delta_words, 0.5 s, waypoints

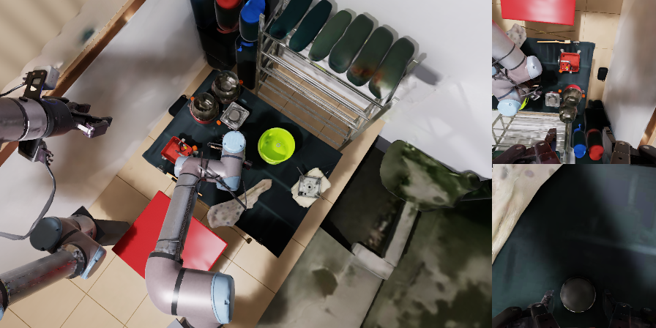R -43 1275 292, 0 100 -1, -89 0 45, 62. L -359 688 277, 24 88 40, -85 0 52, 60. Camera 1299, 0 98 22, 100 0 0

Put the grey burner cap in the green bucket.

R down 12 near 1 tipaway 0 open 1 L right 0 open 1
